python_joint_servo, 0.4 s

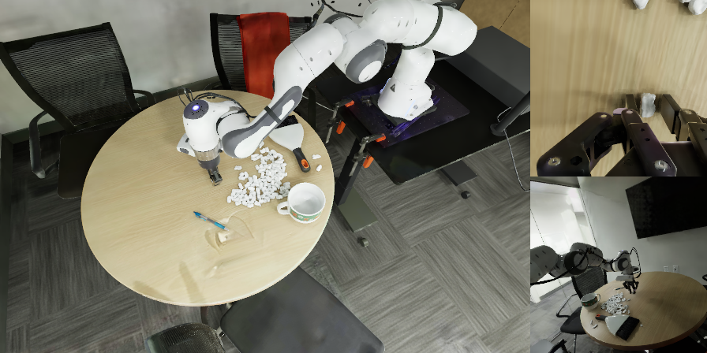R joints 3 74 -7 -49 7 122 -8, 782 -11 13, -1 0 -100, -5 100 0, 30. Camera 864 583 897, -24 -50 -83, -90 43 0
arm.servo_j([0.048, 1.287, -0.128, -0.849, 0.129, 2.132, -0.134])
arm.gripper.move(0.030)

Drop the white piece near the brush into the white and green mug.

arm.servo_j([0.049, 1.281, -0.129, -0.855, 0.129, 2.133, -0.135])
arm.gripper.move(0.031)
